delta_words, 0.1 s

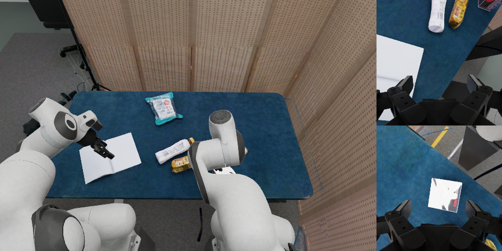R 182 895 420, 23 97 -3, -77 16 -62, 85. L -332 857 453, 44 90 -2, 58 -31 -75, 85. Camera 1110, 1 82 57, 100 -1 0

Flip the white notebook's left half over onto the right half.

R left 3 down 49 near 7 tipaway 1 cw 9 tipright 2 L left 9 down 22 near 5 tipnear 4 ccw 12 tipright 7
